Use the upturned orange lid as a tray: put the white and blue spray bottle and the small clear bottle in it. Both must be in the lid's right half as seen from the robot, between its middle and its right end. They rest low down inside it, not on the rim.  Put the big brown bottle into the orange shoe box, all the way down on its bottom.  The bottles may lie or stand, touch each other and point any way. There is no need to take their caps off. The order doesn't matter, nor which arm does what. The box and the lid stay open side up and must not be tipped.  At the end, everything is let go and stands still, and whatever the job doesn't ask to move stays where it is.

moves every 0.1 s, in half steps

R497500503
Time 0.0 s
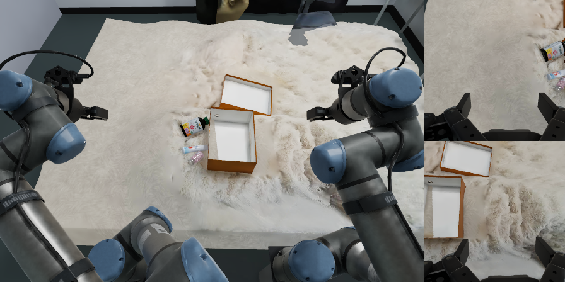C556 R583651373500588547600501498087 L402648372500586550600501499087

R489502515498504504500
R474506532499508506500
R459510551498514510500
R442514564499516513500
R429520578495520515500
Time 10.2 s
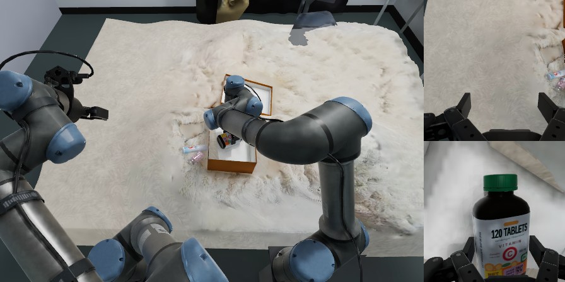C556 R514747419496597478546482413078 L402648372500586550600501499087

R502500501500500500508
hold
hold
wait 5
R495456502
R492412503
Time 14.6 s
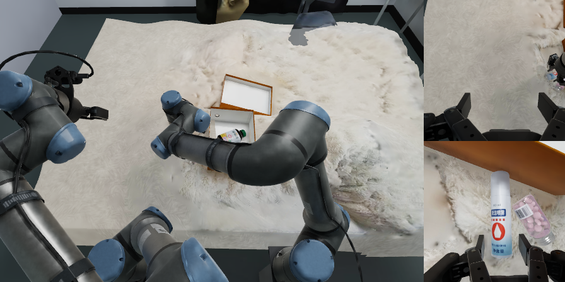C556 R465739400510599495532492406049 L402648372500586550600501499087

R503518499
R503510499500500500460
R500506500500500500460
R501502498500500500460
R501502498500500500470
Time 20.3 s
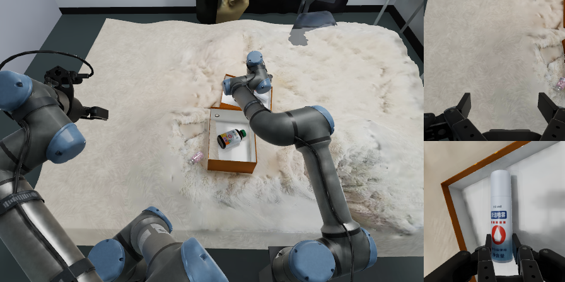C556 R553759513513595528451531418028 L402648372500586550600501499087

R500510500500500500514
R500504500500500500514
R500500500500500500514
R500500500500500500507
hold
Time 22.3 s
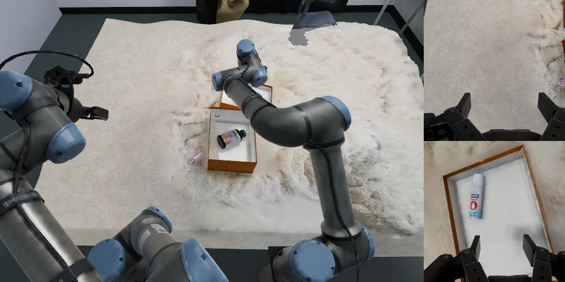C556 R538729490514596525464529411059 L402648372500586550600501499087

R449416424489468491500
R448418421489468491500
R447418423489468491500
R448420421491468491500
R446420420491470491500
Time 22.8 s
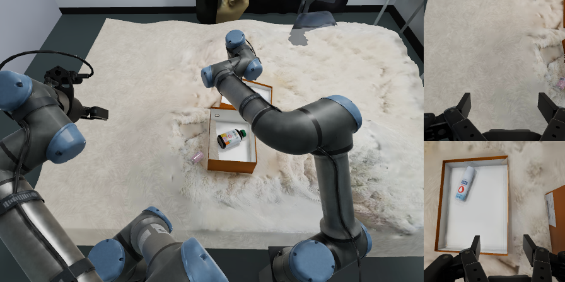C556 R526711473515597520489522403059 L402648372500586550600501499087

R446422420493476492500
R446420420494478493500
R466448449497488497500
R487476476499494497500
hold
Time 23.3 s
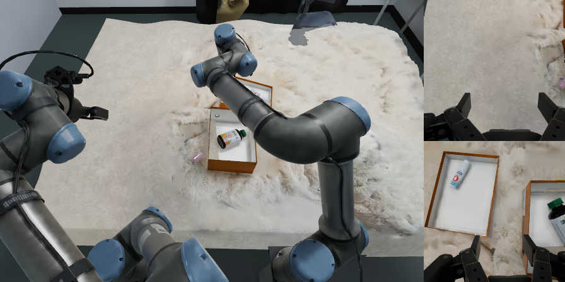C556 R518700461516597519501519402059 L402648372500586550600501499087

hold
hold
hold
R477508483496494498500
R422530435492476494500
R354560367483452488500
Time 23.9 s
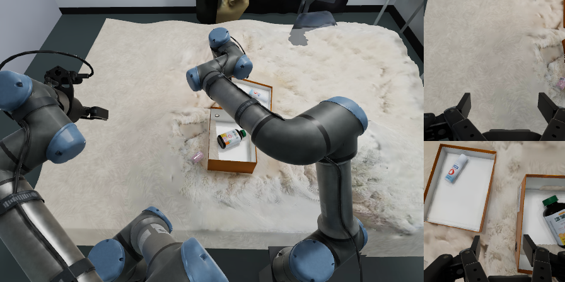C556 R510703454517597517511515402059 L402648372500586550600501499087

R310584300475430482500
R371556355482450487500
R380560330481444485500
R389566301482438483500
R402558325483446484500
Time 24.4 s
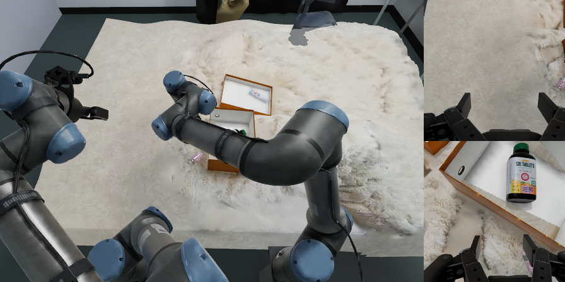C556 R479720412524596510556495418059 L402648372500586550600501499087

R435548345487452485500
R455542363487458485500
R459544356487456485500
R483516437494480495500
R496502485
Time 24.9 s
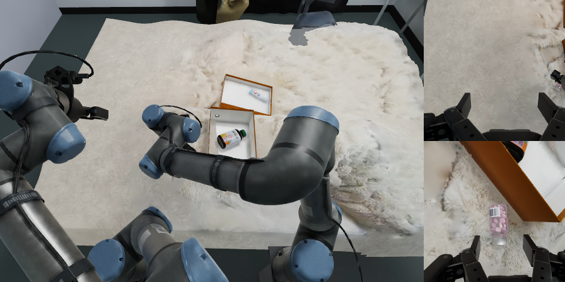C556 R470728387530595510575483436059 L402648372500586550600501499087

hold
hold
hold
R503508503
R508520506
R513530506
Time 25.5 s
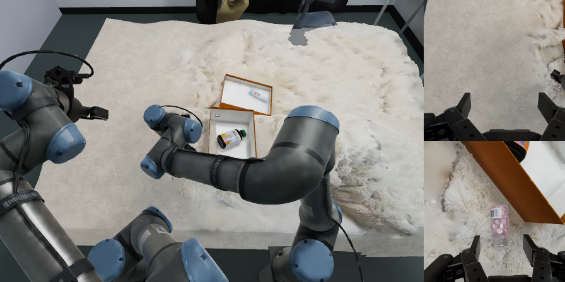C556 R471729388529595510575484436059 L402648372500586550600501499087

R513534506
R513532506501498498500
R513534506
R511534505
R511534505
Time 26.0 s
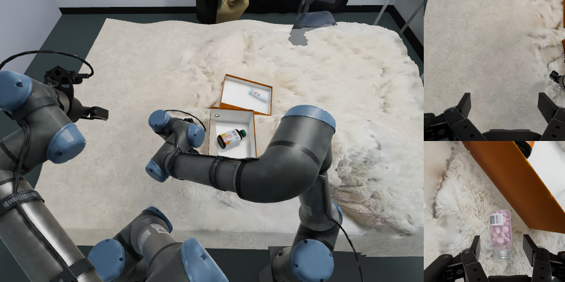C556 R473736389530595511576484437059 L402648372500586550600501499087

R511534505
R513534506
R509528504
R508520502
R504510500500498500460
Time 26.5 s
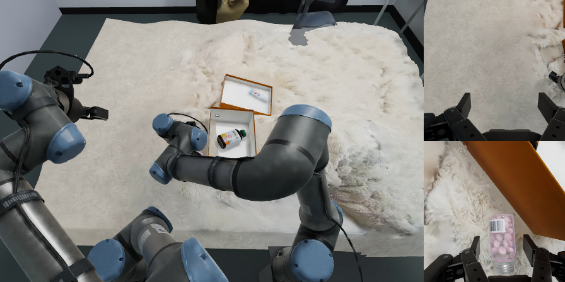C556 R475742390530595511576484437059 L402648372500586550600501499087

R503506499500498500460
R502502501500500500460
R500500500500500500460
R500500500500500500465
R500500500500500500465
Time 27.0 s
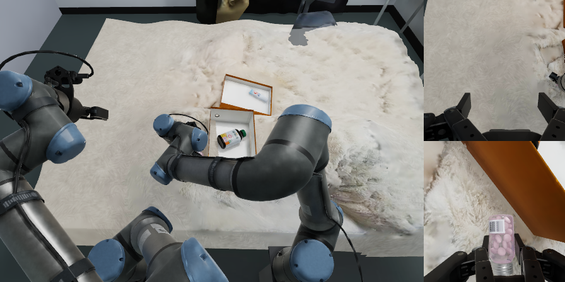C556 R475742390529595511576483437034 L402648372500586550600501499087

R500500500500500500465
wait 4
R492452503
R487404505
R498370523500504500490
R520376538502508501490
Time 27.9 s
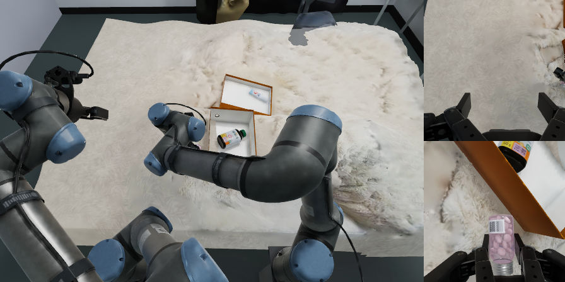C556 R475727392530595510575483437034 L402648372500586550600501499087

R548392559504518502490
R561402568505524504490
R571412576505534504490
R572414577505536504490
R574418578505538504490
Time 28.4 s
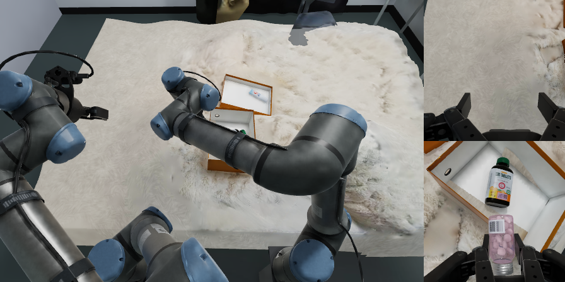C556 R489705408529595507560487421034 L402648372500586550600501499087

R577420577506534505490
R576422579505530503490
R577424577505526503490
R549452551502516501490
R523482522502508501490
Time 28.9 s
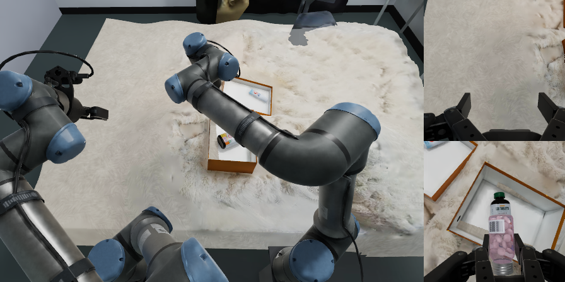C556 R504690423528596505544492410034 L402648372500586550600501499087

hold
hold
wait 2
R503508512500504500490
R512528550501514503490
R530562602505530504490
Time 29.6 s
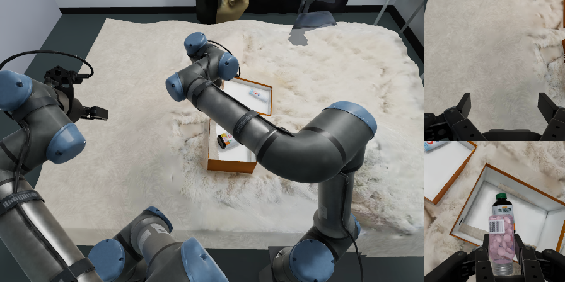C556 R504691426528596504541492409034 L402648372500586550600501499087

R553598652506548507490
R586632682507560508490
R619660700509566509490
R652682697512568508490
R604622623506544505490
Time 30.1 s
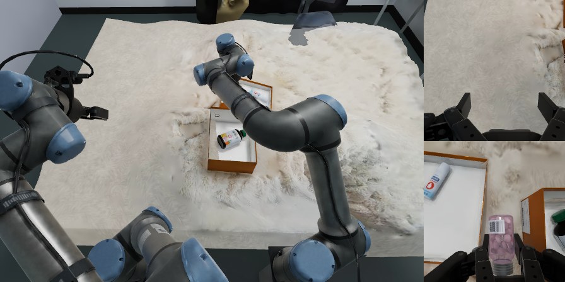C556 R528725469523597499493501400034 L402648372500586550600501499087

R618628607506544505490
R634636601506546505490
R678672619508558506490
R646640580505544504490
R595592546504528502490
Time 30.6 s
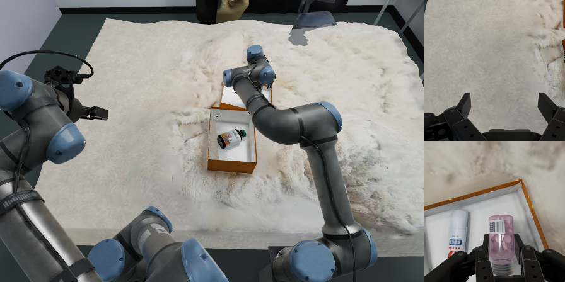C556 R558754490518598497459505409034 L402648372500586550600501499087

R544544520502512501490
R513512506
R503504499
hold
hold
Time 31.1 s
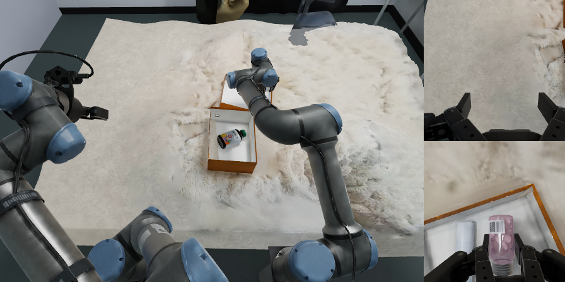C556 R562758491518598497456505410034 L402648372500586550600501499087

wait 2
R502512501
R503524499
R503534497
R504538495
R503528497
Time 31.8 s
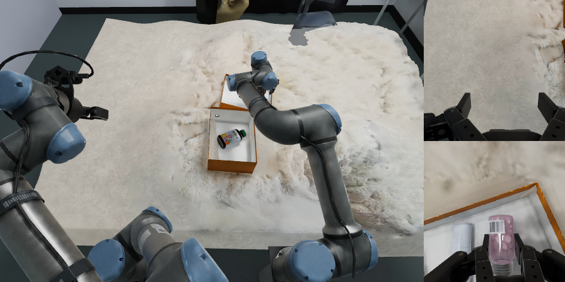C556 R562763491518598497456505410034 L402648372500586550600501499087

R503522499
R500516500
R500514500500500500514
R500506500500500500514
R501504498500500500514
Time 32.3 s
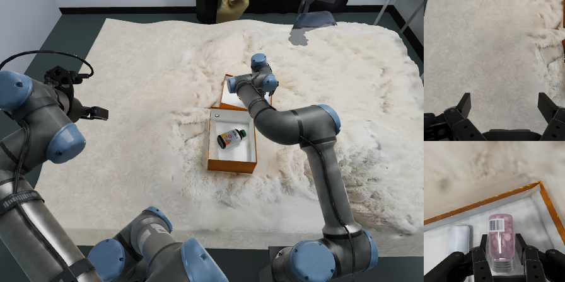C556 R562765491518598497456505410044 L402648372500586550600501499087

R501502498500500500508
hold
hold
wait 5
R495450502
R490404502
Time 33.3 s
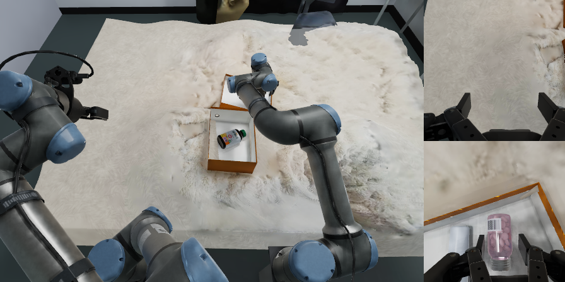C556 R562761491518598497456505410048 L402648372500586550600501499087

R491368485
R496374465
R500376452
R498378451
R497422468
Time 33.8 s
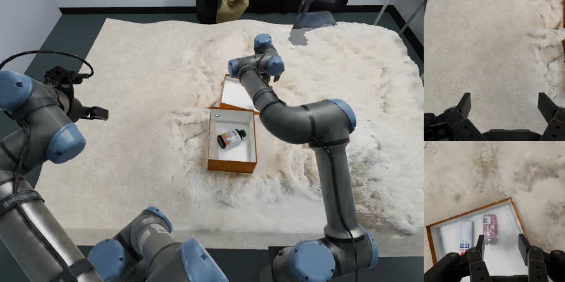C556 R562733483518598497456505410048 L402648372500586550600501499087

R498468486
hold
hold
hold
hold
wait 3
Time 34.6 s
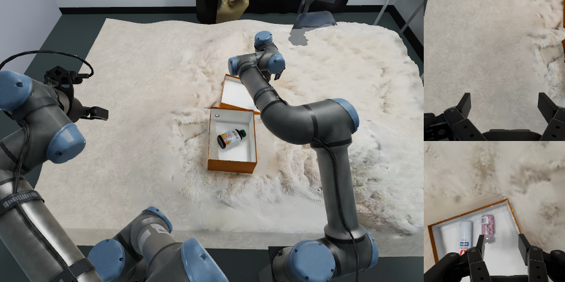C556 R562731482518598497456505410048 L402648372500586550600501499087

hold
hold
hold
hold
hold
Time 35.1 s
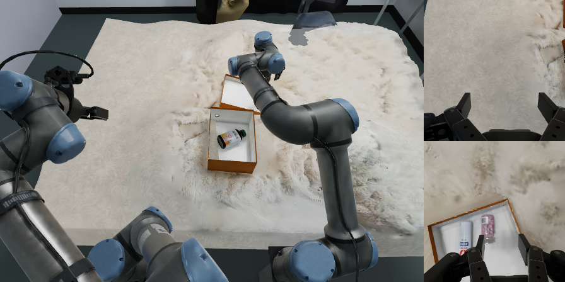C556 R561731482518598497456505410048 L402648372500586550600501499087

hold
hold
hold
hold
hold
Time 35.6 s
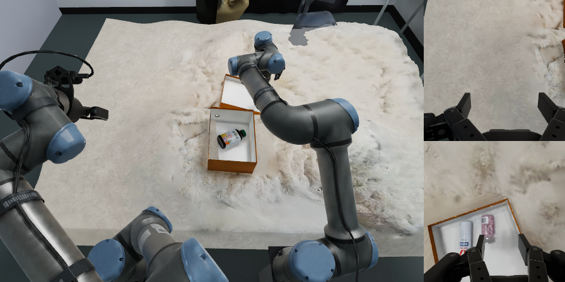C556 R561731482518598497456505410048 L402648372500586550600501499087

done
